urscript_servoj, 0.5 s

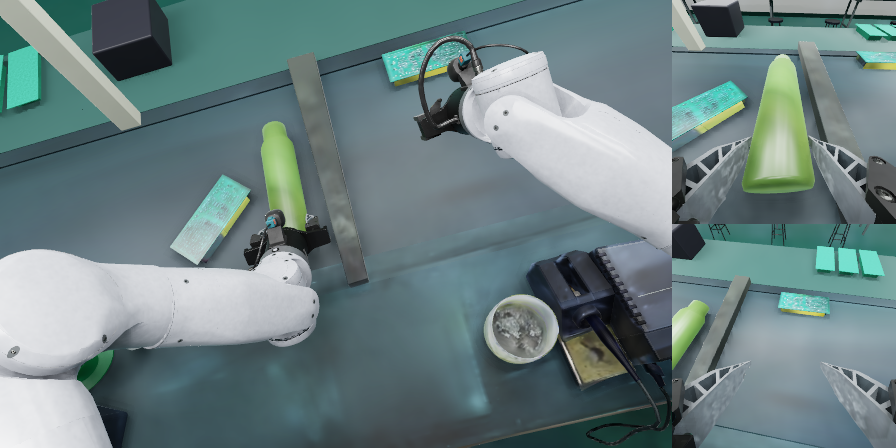R joints -38 -41 35 -94 105 51 -49, 564 -208 182, 58 7 -81, 14 -99 1, 82. L joints -10 -77 62 -100 -148 -36 38, 504 100 59, 74 1 -67, 2 -100 0, 65. Camera 141 -47 857, 39 8 -92, -21 -96 -17
servoj([-0.6583, -0.7142, 0.6175, -1.6480, 1.8250, 0.8867, -0.8502]) # right
rq_move(2) # right
servoj([-0.1769, -1.3455, 1.0754, -1.7465, -2.5787, -0.6268, 0.6564]) # left
rq_move(53) # left

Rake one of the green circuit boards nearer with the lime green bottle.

servoj([-0.1024, -1.3869, 1.1125, -1.7138, -2.5280, -0.7541, 0.6802]) # left
rq_move(169) # left
